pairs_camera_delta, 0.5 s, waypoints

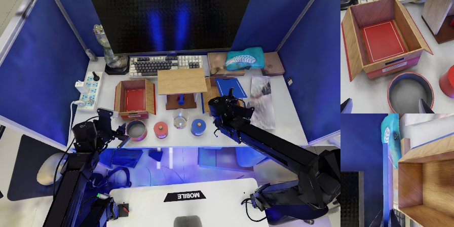R 267 -75 755, 44 -58 68, 2 77 64, 4. L -221 39 706, 23 -44 87, 96 24 -13, 62. Camera 833, -2 -44 -90

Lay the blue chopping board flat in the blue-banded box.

R: position x=-5 y=-15 z=+31 rotation rx=-12.0 ry=-0.9 rz=-0.4 grip=-4 | L: position x=+1 y=+0 z=+0 rotation rx=-0.1 ry=+0.1 rz=+0.0 grip=-1
